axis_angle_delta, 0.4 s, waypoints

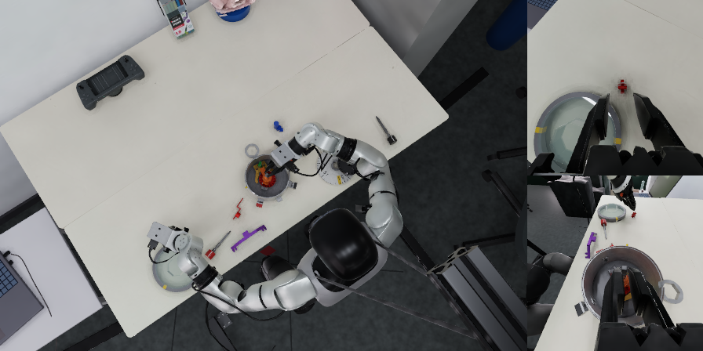R 299 5 123, -8 86 -51, 100 10 1, 8. L 323 351 52, 51 31 -80, 54 -84 2, 32. Camera 76 163 1440, 17 -10 -98, -56 -83 -1

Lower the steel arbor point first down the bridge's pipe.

right position: 0.1 0.1 -1.4; rotation: 0.16 0.10 -0.98 0.2; gripper: 0.0
left position: 0.0 0.0 0.0; gripper: 3.2
